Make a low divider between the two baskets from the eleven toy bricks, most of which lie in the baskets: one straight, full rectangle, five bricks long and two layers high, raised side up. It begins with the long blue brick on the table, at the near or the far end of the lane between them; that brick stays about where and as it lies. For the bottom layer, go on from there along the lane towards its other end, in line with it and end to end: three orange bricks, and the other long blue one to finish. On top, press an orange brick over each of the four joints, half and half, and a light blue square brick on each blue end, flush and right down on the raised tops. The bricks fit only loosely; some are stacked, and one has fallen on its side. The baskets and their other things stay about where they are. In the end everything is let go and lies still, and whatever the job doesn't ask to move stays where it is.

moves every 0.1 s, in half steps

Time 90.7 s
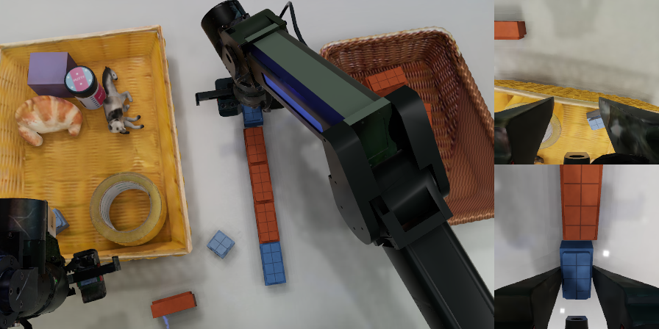C575 R503697327500600508401500488031 L441672256498600506403500475046

R501508496
R500506498
R500504498
R500504498
R500504498
hold
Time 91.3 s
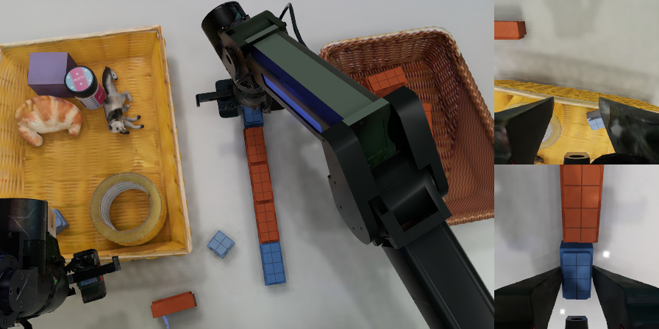C575 R503698327500600508401501488031 L441672256498600506403500475046

hold
R500502500
R500504500
R500504500
R500504498
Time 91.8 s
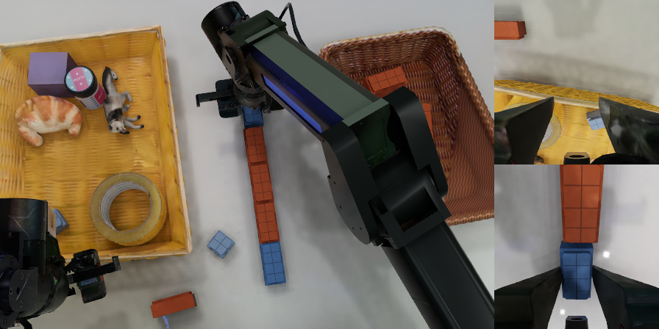C575 R503698327500600507401501488031 L441672256498600506403500475046

R500504498
R500504498
R500504498
R500504498
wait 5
R500498498
R500492498
R499494496
R499494492500502500490
R497494492
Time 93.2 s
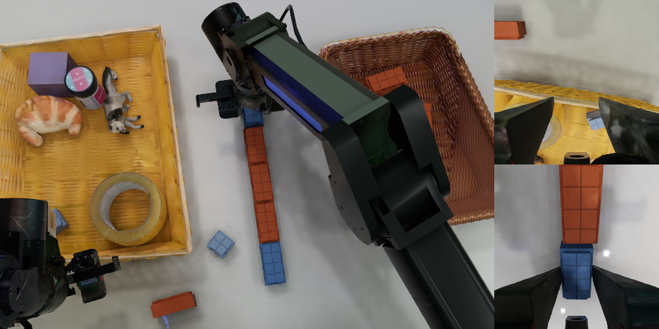C575 R503698327500600508401501489031 L441672256498600506403500475046

R497494492
R497496492500502500490
R497498492
R497500494
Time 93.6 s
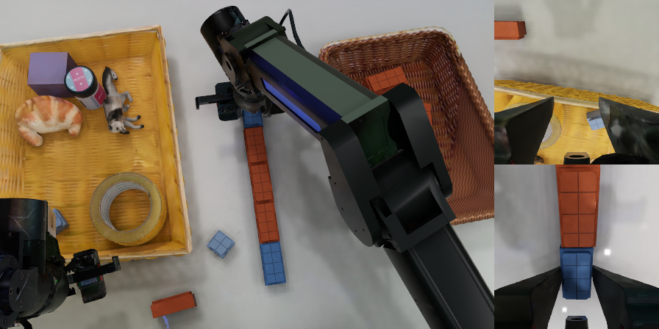C575 R503698326500600509400501490031 L441672256498600506403500475046

R499504496
R499504494
R499502494
R499502496
R499502494
R499504494
R499504494
R499502496
R499502496
R499498496
R499492496
R499492496
R497494496
R498494498
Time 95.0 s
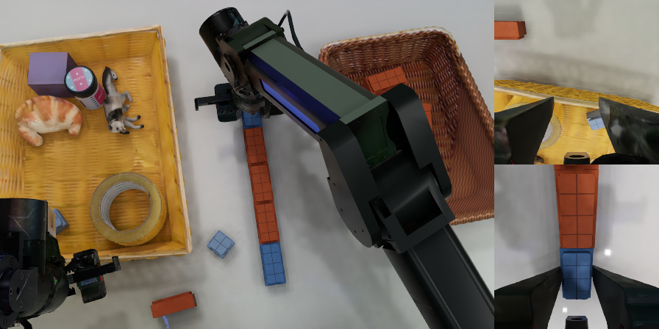C575 R503698326500600509400501490031 L441672256498600506403500475046

R498494498
R498496498
R498496498
R498500500
R500504500
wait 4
R500500500
R502498498
R500498498498502500517
R500498498498502500517
R502498500500500500515
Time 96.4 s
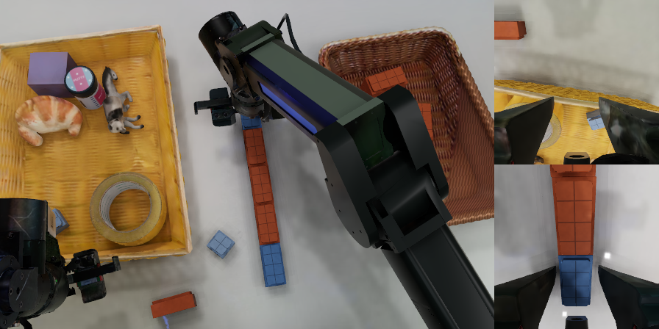C575 R502699324500600506400500490046 L441672256498600506403500475046

R501488508
R501490508
R501490506
R501490506
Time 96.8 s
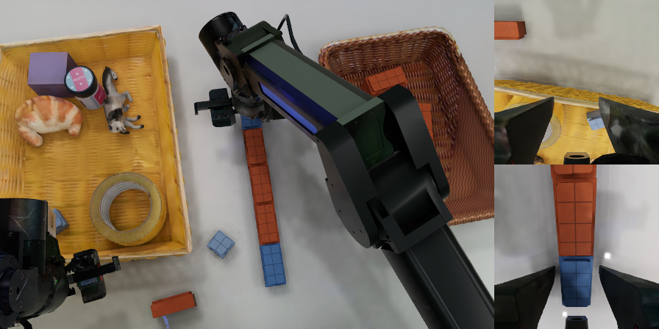C575 R502699324500600507400501490047 L441672256498600506403500475046

R499472506
R499456504
R493450477502488500500
R489454448502478500500
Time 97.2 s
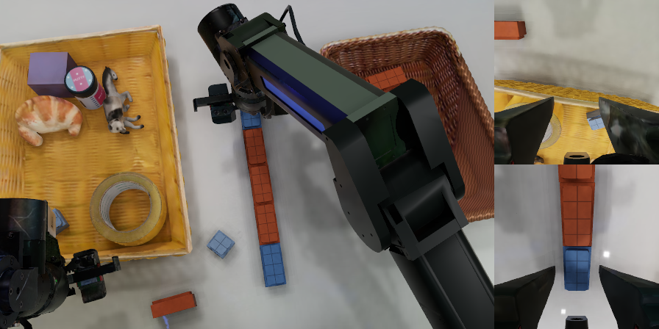C575 R503692321500600507401501487047 L441672256498600506403500475046

R479470431504470502500
R473482432505468505500
R478492451505474505500
R478496451505474505500
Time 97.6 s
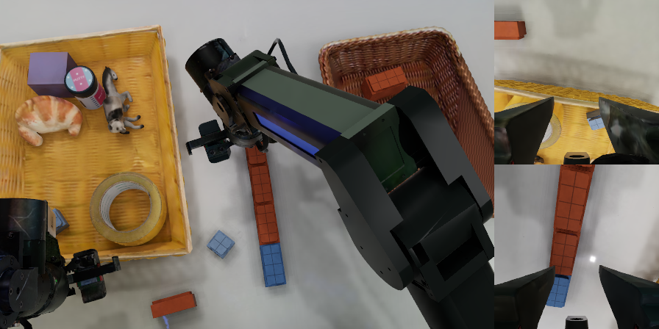C575 R500689308498600508405501469047 L441672256498600506403500475046

R477494443505472505500
R478494449505474505500
R477496447505474505500
R477498441505472505500
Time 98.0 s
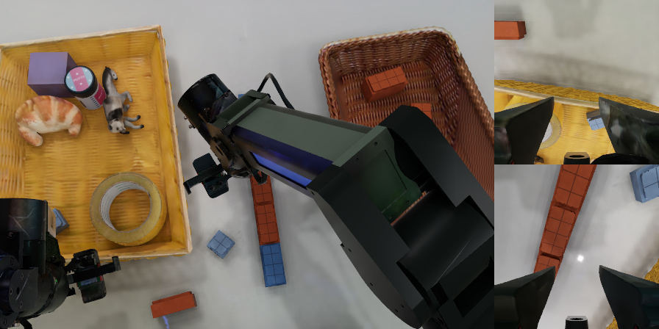C575 R497688297496599510411501454047 L441672256498600506403500475046

R478498449503474504500
R476498449505474505500
R479498441505472505500
R479498447503474504500
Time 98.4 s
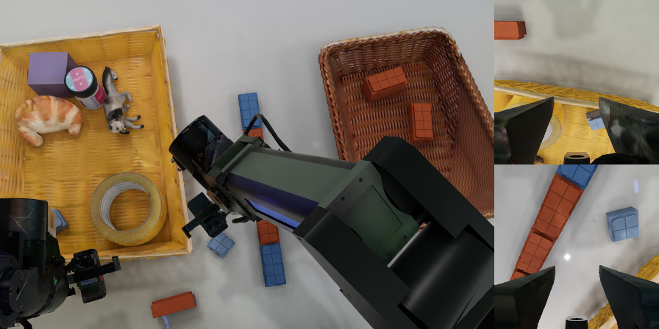C575 R494688285493599510421501439047 L441672256498600506403500475046

R478498455503476504500
R483498461503480504500
R483500459503482504500
R485498474501488504500
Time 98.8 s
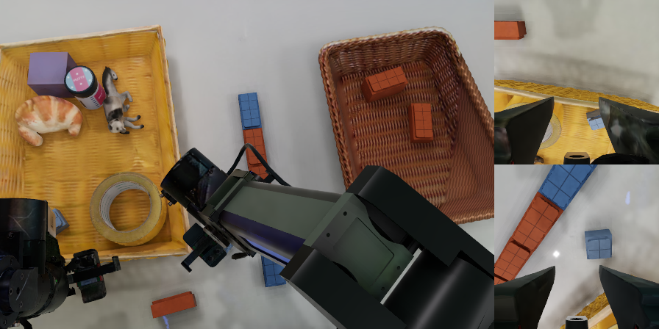C575 R492689277491599510429501430047 L441672256498600506403500475046

R488498480501490504500
R490498483501490504500
R489500478501490504500
R488500482501492504500
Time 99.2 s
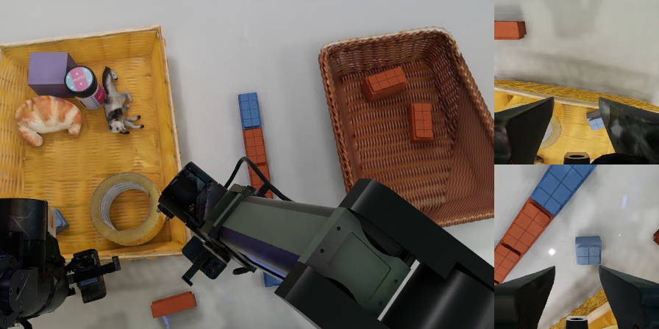C575 R491689274490599511433501426047 L441672256498600506403500475046

R490500487501494504500
R492500487502494502500
R492502487502494502500
R492502487500494502500
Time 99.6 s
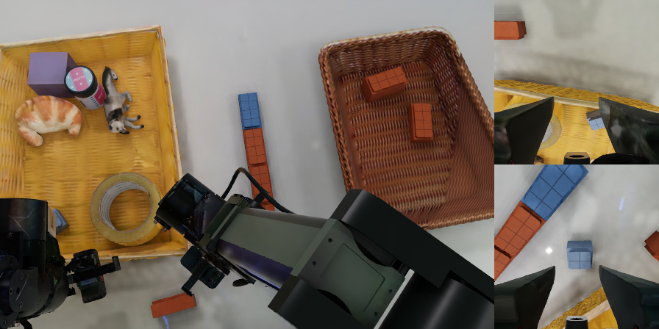C575 R490690271489599511435501424047 L441672256498600506403500475046

R493500495
R494500499
R496500499
R496500499
R496500499
R496500499
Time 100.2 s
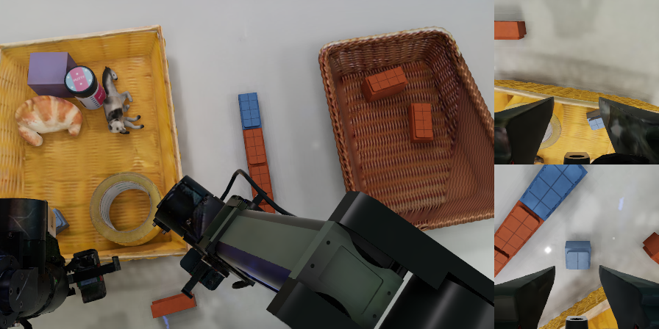C575 R490690271489599511436501423047 L441672256498600506403500475046

hold
hold
hold
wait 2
R498512498
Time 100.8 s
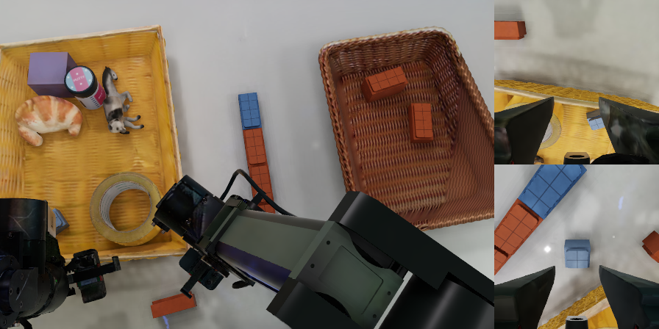C575 R490690271488599511436501423047 L441672256498600506403500475046

R498522498
R498522498
R498516502
R496514503
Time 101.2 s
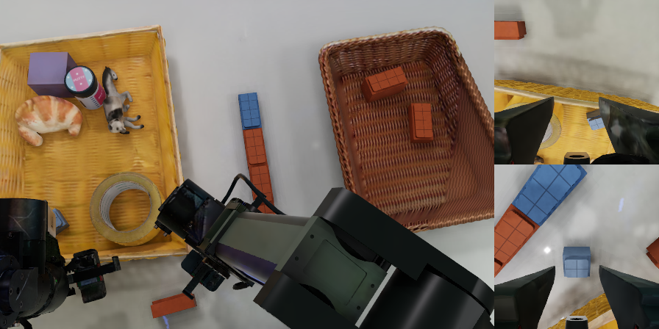C575 R490694270489599510436501423047 L441672256498600506403500475046

R496516501
R498514502
R498514502
R498514502
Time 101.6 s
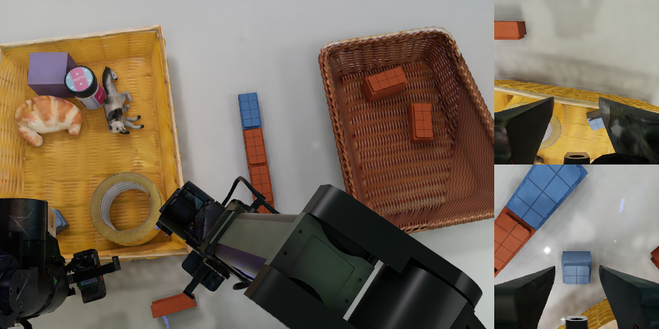C575 R490697270489599510436501423047 L441672256498600506403500475046

R498510502502500502493
R498504502502500502493
R500502500500500502460
R502502498500500500460
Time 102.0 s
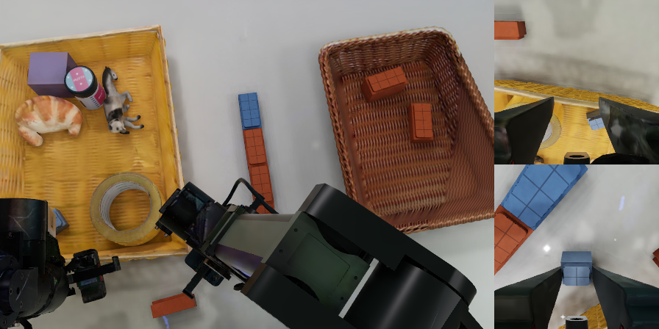C575 R489697271487599511436500423031 L441672256498600506403500475046

R502502498500500498470
R502500500500500498471
R502500498498500500471
hold
R502502498
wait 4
R503484506
R504468513500504498490
R509452539502516500490
